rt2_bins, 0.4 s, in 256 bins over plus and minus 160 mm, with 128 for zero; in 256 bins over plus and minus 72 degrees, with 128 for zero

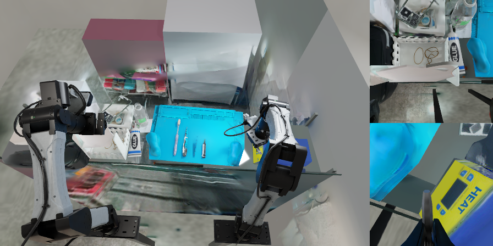R 328 -322 89, -7 1 -100, 42 -91 -4, 8. L 272 295 309, 48 1 -88, 2 -100 1, 97. Camera -99 -42 938, 53 3 -85, 4 -100 -1

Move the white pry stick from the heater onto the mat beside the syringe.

0 128 173 122 128 128 118 255 128 128 128 128 128 128 0
